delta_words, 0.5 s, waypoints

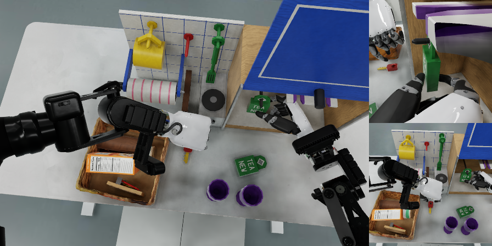R 192 649 262, -91 22 34, 35 0 94, 15, tips -3 145 196, -4 165 211, -20 118 166, -41 124 160, -62 131 156. L 19 704 184, 1 100 2, 98 0 -18, 30, tips 13 119 201, 14 168 216, 27 115 170, 49 119 164, 70 124 158. Camera 757, 1 95 32, 100 -1 0

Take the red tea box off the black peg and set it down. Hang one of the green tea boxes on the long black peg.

R away 11 tipaway 0 close 15t500500500i500500500m500500500r500500500 L right 0 tipaway 0 open 6t500501500i500500500m500500500
